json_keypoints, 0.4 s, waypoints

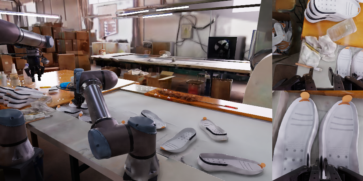R 687 311 10, 5 11 -99, 92 -38 1, 13. L 504 522 272, 1 0 -100, 94 -35 0, 39. Camera -723 -403 572, 95 16 -27, 17 -99 0
{"right": {"points": [680.8, 297.6, 128.9, 672.2, 317.0, 9.7, 702.5, 304.4, 10.0]}, "left": {"points": [503.7, 521.2, 392.3, 532.2, 511.2, 272.4, 476.6, 532.2, 272.2]}}

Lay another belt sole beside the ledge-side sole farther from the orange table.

{"right": {"points": [681.8, 297.6, 127.1, 669.1, 318.2, 7.9, 705.3, 303.2, 7.9]}, "left": {"points": [503.7, 521.2, 392.4, 532.5, 511.1, 272.5, 476.4, 532.3, 272.2]}}
